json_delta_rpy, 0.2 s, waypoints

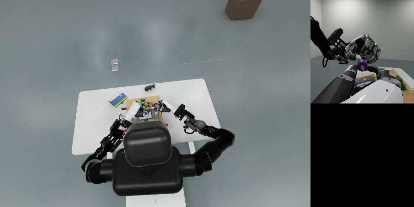R 385 -53 219, -15 97 19, 99 14 4, 16, tips -3 145 196, -3 166 211, -20 118 166, -41 123 160, -62 131 156. L 370 -25 239, 8 -99 -15, 77 -3 64, 16, tips 13 122 200, 15 160 215, 27 115 170, 49 119 164, 70 124 158. Camera -108 -35 1151, 49 -3 -87, -8 -100 -1

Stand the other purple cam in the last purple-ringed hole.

{"right": {"position": {"x": -0.1, "y": 0.2, "z": 0.0}, "grip": 0.00, "thumb": {"thumb_x": 0.0, "thumb_y": -0.2, "thumb_z": 0.1}, "index": {"index_x": 0.0, "index_y": 0.1, "index_z": 0.0}, "middle": {"middle_x": 0.0, "middle_y": 0.0, "middle_z": -0.1}}, "left": {"position": {"x": 1.7, "y": -2.6, "z": -0.7}, "rotation": {"roll": -0.1, "pitch": 0.0, "yaw": 0.0}, "grip": 0.15, "thumb": {"thumb_x": 0.0, "thumb_y": -0.1, "thumb_z": 0.0}, "index": {"index_x": 0.0, "index_y": 0.1, "index_z": 0.0}, "ring": {"ring_x": 0.0, "ring_y": 0.0, "ring_z": -0.1}}}
